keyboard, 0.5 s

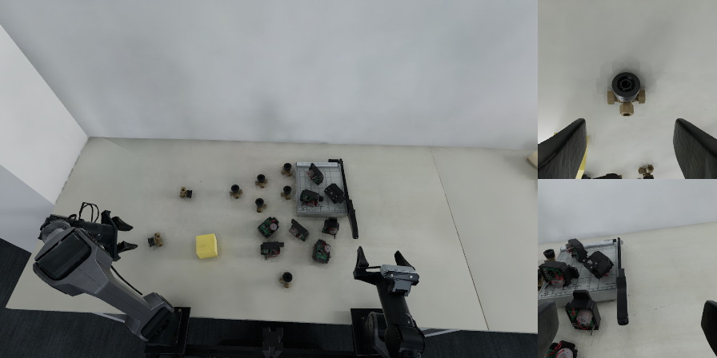R 302 787 262, 4 28 96, 99 13 -8, 99. L -441 876 345, 43 87 23, -43 -3 90, 60. Camera 937, 0 84 54, 100 0 0

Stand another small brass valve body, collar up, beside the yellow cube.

L> f5 w1 q1
